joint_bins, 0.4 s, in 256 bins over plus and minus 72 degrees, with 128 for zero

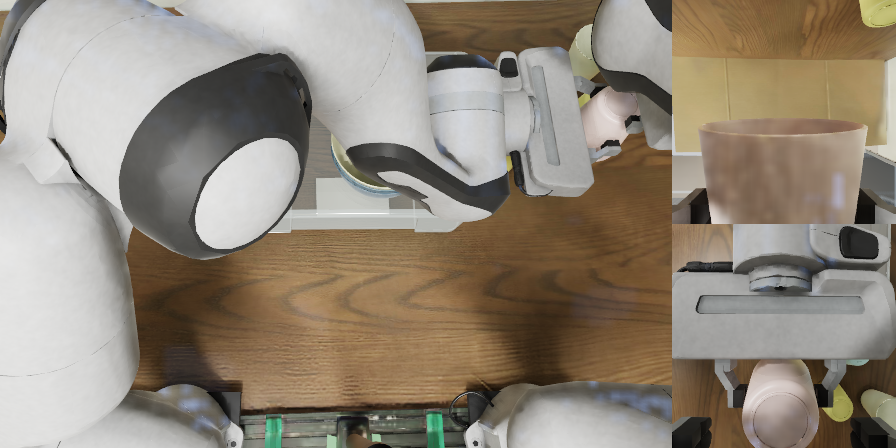R joints -3 -25 -6 -149 -3 125 -53, 390 -311 322, 0 0 -100, 100 3 0, 78. L joints -16 31 -33 -118 -126 125 28, 389 -315 251, 3 -100 0, 100 3 -1, 68. Camera 30 38 891, 32 -1 -95, 0 -100 1

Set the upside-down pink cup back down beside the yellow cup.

128 132 127 124 128 136 128 254 128 128 128 128 129 128 127 206
